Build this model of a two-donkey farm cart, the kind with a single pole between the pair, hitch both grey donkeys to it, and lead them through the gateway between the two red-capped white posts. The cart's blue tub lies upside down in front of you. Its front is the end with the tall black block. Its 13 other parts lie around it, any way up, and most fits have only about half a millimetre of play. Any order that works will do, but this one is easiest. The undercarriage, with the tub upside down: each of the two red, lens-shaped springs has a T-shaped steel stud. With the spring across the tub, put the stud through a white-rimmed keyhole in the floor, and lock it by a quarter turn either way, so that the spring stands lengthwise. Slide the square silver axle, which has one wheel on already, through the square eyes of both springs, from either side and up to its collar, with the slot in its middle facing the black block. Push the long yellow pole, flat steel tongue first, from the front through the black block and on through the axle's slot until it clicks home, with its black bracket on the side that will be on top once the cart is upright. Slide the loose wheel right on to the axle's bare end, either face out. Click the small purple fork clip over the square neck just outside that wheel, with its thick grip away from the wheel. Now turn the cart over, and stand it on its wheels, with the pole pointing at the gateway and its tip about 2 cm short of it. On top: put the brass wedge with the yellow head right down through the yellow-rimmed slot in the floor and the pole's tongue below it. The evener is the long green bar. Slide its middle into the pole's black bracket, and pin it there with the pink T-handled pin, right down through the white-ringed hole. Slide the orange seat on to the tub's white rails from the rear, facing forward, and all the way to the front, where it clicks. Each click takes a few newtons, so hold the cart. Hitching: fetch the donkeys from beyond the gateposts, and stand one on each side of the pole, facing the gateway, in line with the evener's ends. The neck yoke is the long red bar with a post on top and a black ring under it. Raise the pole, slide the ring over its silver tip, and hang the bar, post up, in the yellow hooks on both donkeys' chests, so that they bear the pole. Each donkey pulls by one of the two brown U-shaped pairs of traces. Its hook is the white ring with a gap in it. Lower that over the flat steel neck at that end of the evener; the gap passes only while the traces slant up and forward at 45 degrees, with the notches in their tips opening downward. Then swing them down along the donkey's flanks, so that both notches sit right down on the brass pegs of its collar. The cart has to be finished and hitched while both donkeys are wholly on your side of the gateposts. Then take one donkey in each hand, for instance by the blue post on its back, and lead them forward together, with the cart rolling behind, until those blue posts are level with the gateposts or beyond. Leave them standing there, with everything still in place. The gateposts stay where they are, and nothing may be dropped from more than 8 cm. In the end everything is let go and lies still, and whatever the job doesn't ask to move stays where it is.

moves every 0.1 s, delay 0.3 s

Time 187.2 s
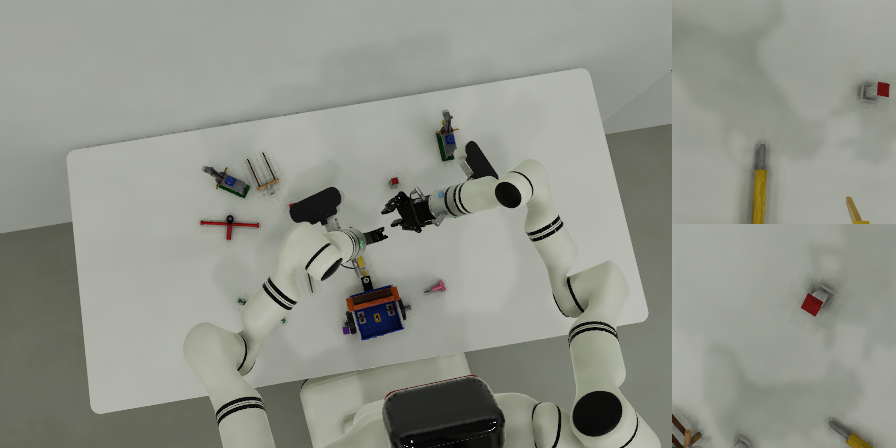C581 R524816302443582498562541433027e600760262 L516812289530594518588466532010e455746236

R503504492505491501500 L503486477492504504491
R503504491505490501500 L503486477491504504491
R504505490507487501500 L501484471489504506491
R503505492506490500500 L504486476491503505491
R503505492506491501500 L504487475491504505491
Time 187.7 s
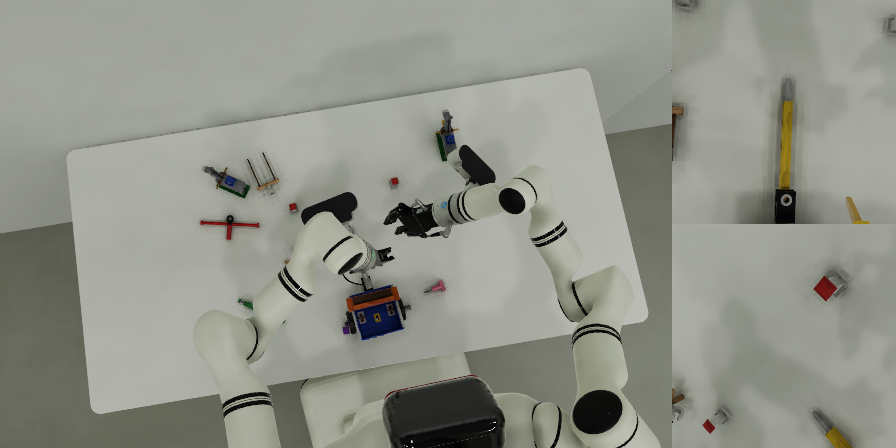C581 R525818298442582495572548451027e603761260 L516805276522598500593480532010e461738241

R503505491507488501500 L503485470488504506491
R504505491505490501500 L504487475491504504491
R503504492506490501500 L505504478494503503491
R504505490507488501500 L505518475494502503491
R503504491505490501500 L504518478494502502491
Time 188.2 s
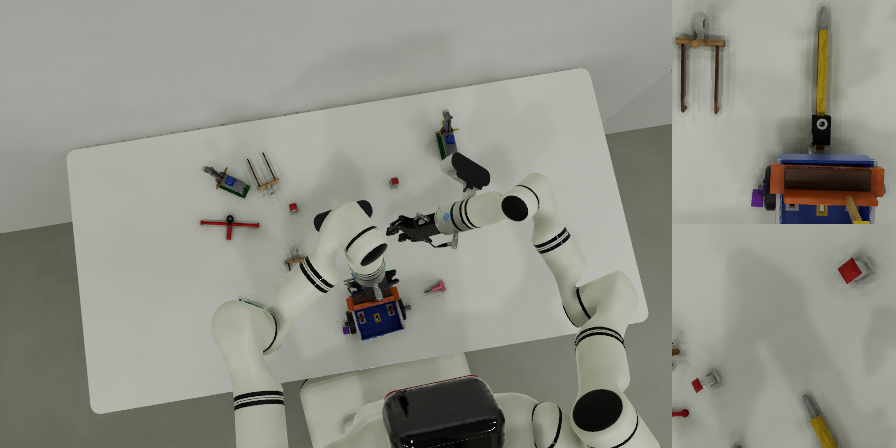C581 R527820294442581493579555473027e605762258 L516799262511597480596495529010e468733244

R503504491506490501500 L503523487497501500491
R504505490508486502500 L503531491
R503504492505490501500 L503523493
R504505492505491501500 L503517496
R504505489509486502500 L502517499
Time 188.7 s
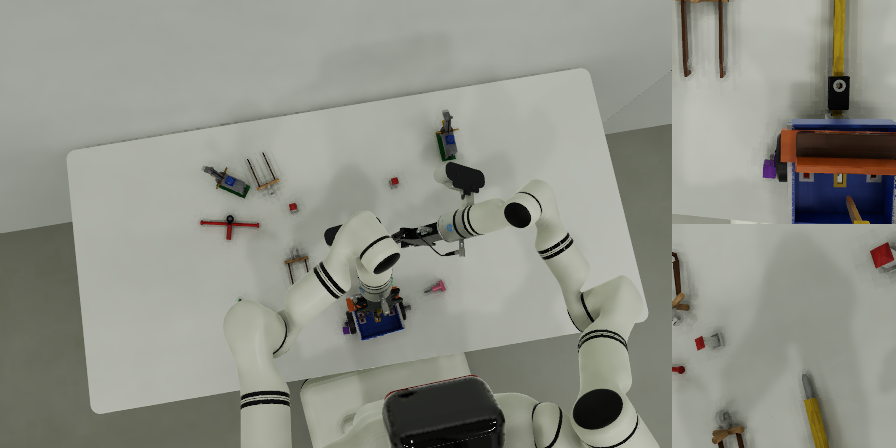C581 R528822289442581491581558497027e608764256 L517807254507596473596500527010e471737244

R505507487509485502500 L501512499
R505506487509484502500 L501504499
R505506487509484502500 Le498494503
R504506487509485503500 Le498492503
R505507487509485503500 L502498502
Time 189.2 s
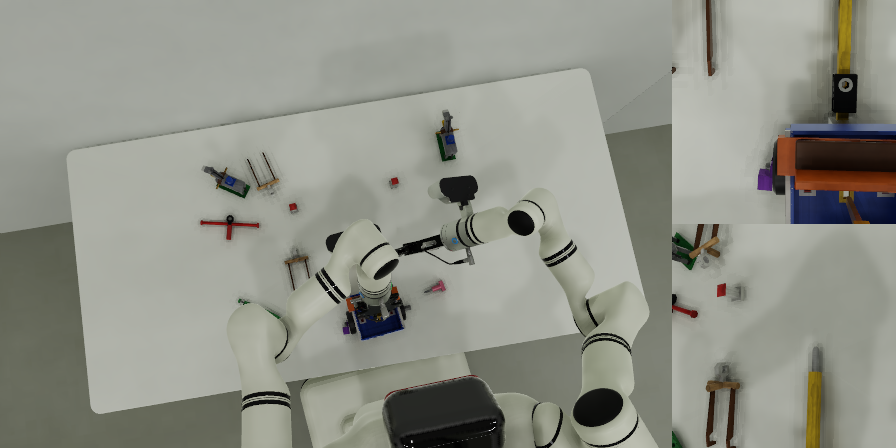C581 R530824284441580489576559526027e611765253 L518815252507596472596500526010e471742242

R505507487509485503500e510499495 L502499501
R505506487509484503500e509499496
R505506487509484503500
R504506487509485503500
R505506487509485503500
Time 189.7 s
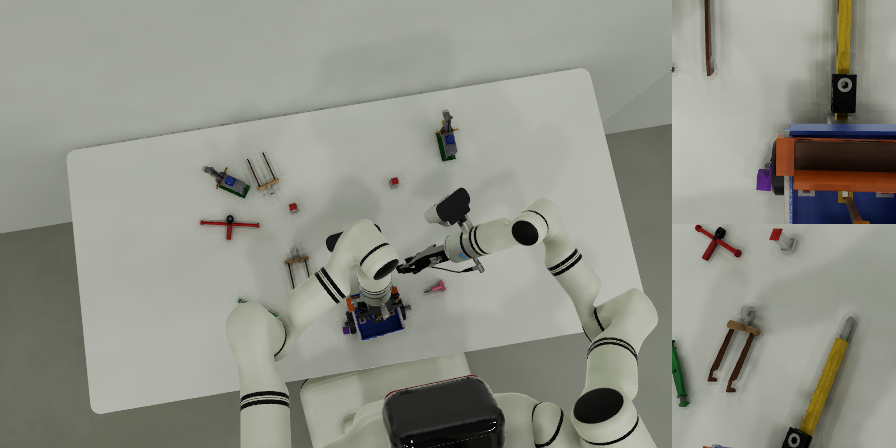C581 R532827278441579485561556557027e614765250 L518815252508596472596500526010e470740242

R505506487509485503500
R505506487509485504500
R504506487509484504500 Le498494502
R505506487509485503500 Le498493502
R504506487509485504500 L500499501
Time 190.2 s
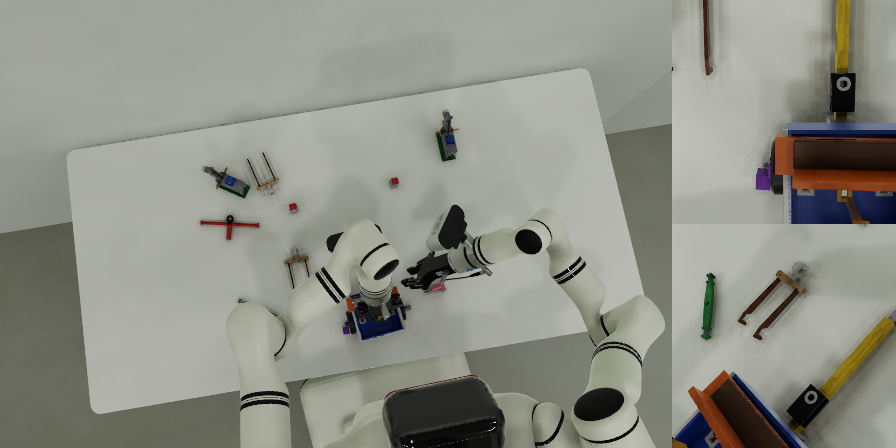C581 R535830272441578482537546581027e617766247 L518815252508596472596500526010e470740242

R505506487509485504500 L499500500
R505506487509485504500
R504506487510485504500
R503504492505492503500
R503504493504493502500
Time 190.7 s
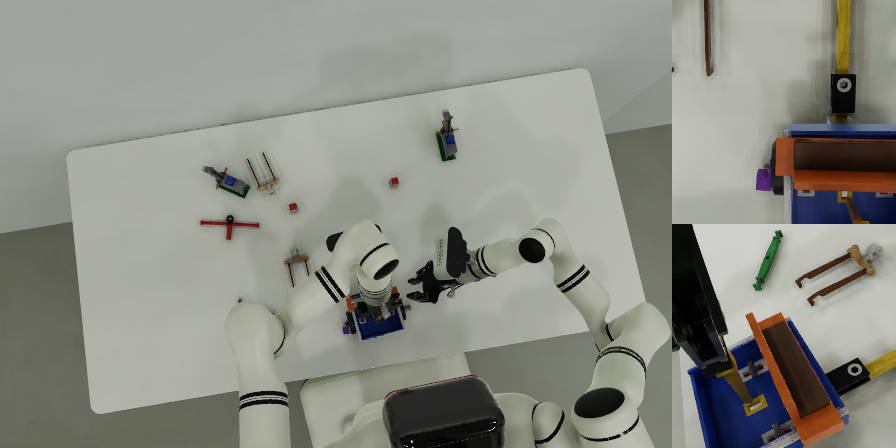C581 R537833266440577479508532594027e620767244 L518815252508596472596500526010e469739243

R503504492506491503500
R503504491506491503500
R502502495503495501500
R501502495502495501500
R502502494504493502500
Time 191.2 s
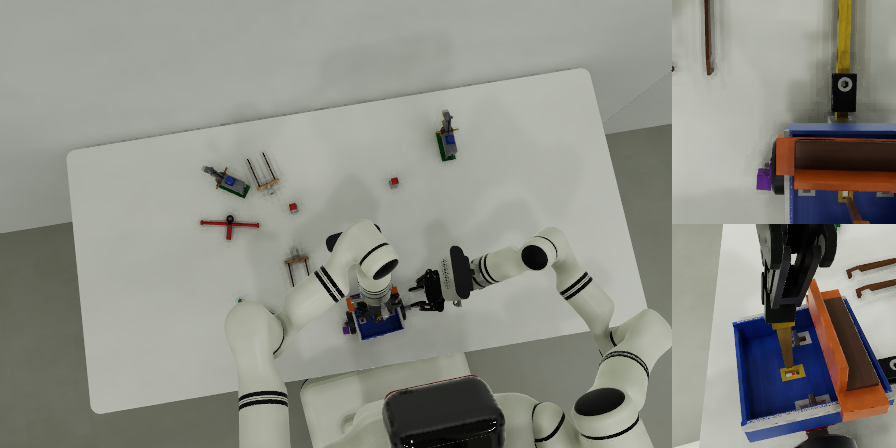C581 R538835262440577477488520597027e622767241 L518815252508596472596500526010e469738243

R503503493505492502500
R502503493505492503500 Le499494502
R501502495502496502500 Le499494502
R501501498
hold
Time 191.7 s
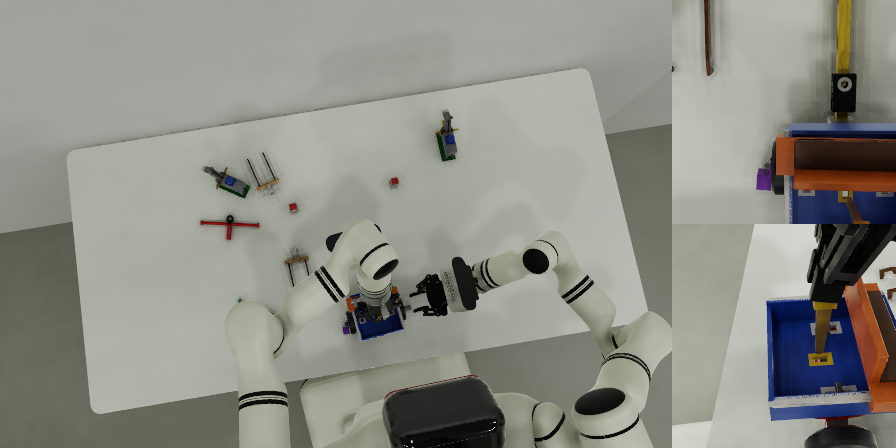C581 R539836259440576476476512596027e622767240 L518815252508596472596500526010e469738243

hold
hold
hold
hold
hold
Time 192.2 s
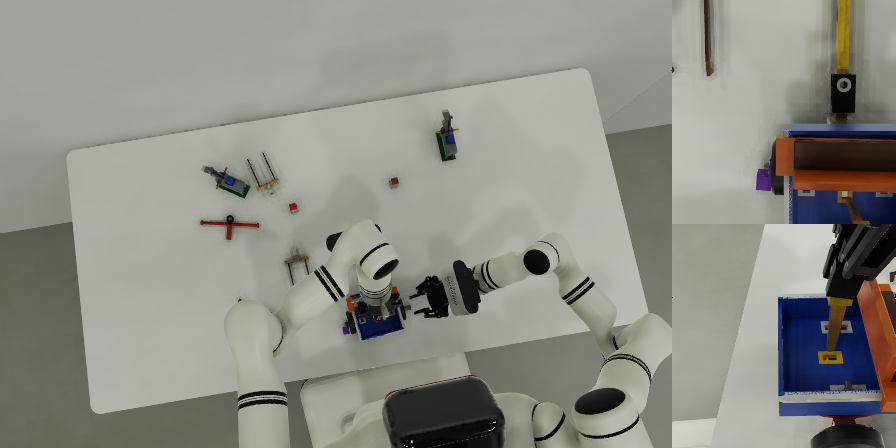C581 R539837259440576475474511596027e623767239 L518815252508596472596500526010e469737243

R497505499
R494508498 L499501501501500501491
R493508498
R493506499501499500500
R494505499
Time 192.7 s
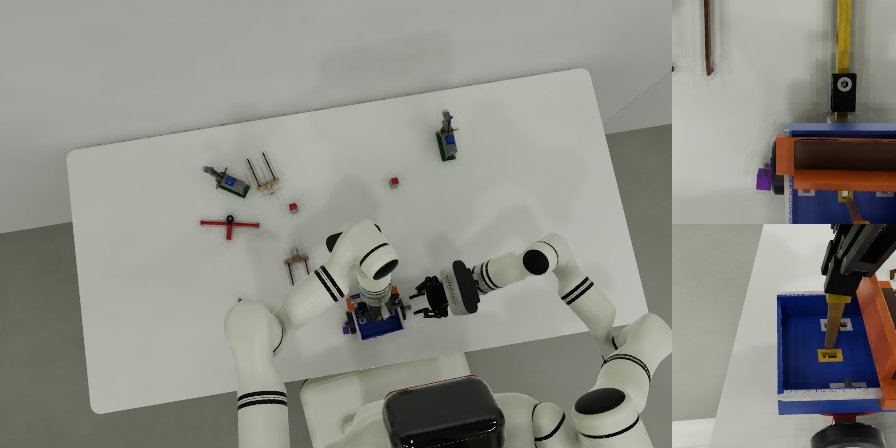C581 R539838258440576475474511596027e622768239 L518815252507596472596500526010e469737243

R494505499
R496505499
R496504499
R495504499
R496502499501499501473
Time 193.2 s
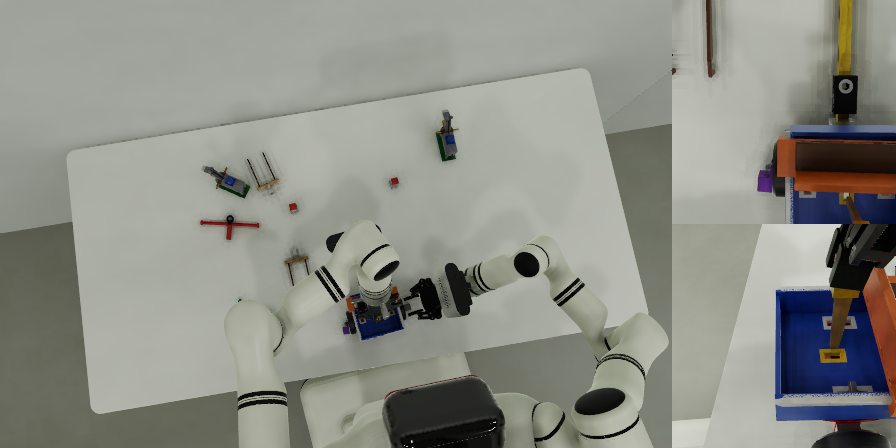C581 R537841258440576475474511596027e620769239 L518816252507596473596500526010e469737243

R498501499501499501473
R499500500500500500484
R499500500500500500487
R499500500500500500487
R499500500500500500487
